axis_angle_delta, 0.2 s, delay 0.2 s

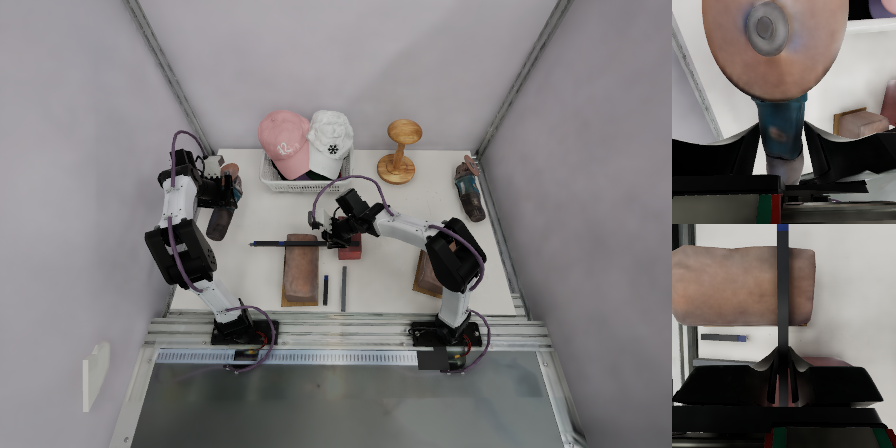R 268 53 83, -3 72 -70, 100 4 0, 14. L 385 401 142, 48 -19 -86, -9 -98 17, 64. Camera -178 15 964, 51 2 -86, 1 -100 -1

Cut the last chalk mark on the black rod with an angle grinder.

right position: 0.0 0.0 0.0; rotation: -0.86 0.00 -0.51 0.1; gripper: 0.0
left position: 3.5 4.0 -5.5; rotation: 0.94 -0.33 0.01 20.6; gripper: 2.3
